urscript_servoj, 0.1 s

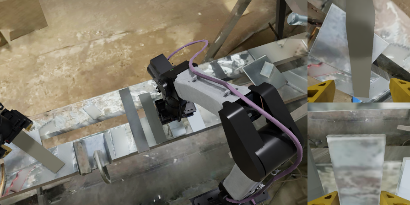R joints 12 100 58 -50 0 14, 274 -174 20, -3 0 -100, -5 -100 0, 41. L joints 5 109 86 -68 0 -31, 351 259 90, 0 0 -100, 58 -81 0, 60. Camera 39 -17 804, 36 -14 -92, -36 -93 0
servoj([0.2026, 1.7416, 1.0112, -0.8689, -0.0015, 0.2462]) # right
rq_move(144) # right
servoj([0.0817, 1.8968, 1.5001, -1.1787, 0.0027, -0.5398]) # left
rq_move(93) # left

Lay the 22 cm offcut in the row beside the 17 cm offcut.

servoj([0.2019, 1.7516, 0.9923, -0.8353, -0.0019, 0.2469]) # right
rq_move(255) # right
